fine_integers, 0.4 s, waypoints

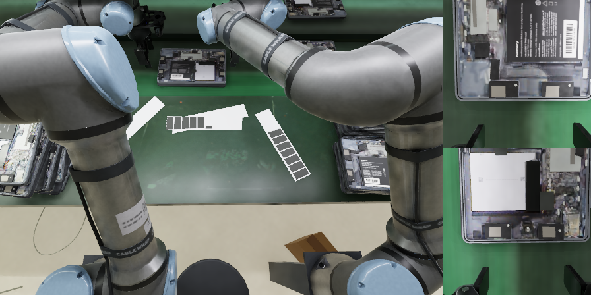R 744 -43 66, 0 7 -100, 100 -1 0, 79. L 748 260 55, 0 -8 -100, -100 0 0, 88. Camera 66 17 761, 41 -2 -91, -2 -100 1
74402,-4270,6628,-21948,-21712,-771,7881,74778,25997,5463,21748,-21821,819,8760

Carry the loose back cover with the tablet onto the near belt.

74499,-4521,7643,-21946,-21711,-759,8760,74870,26034,6377,21758,-21835,862,8740
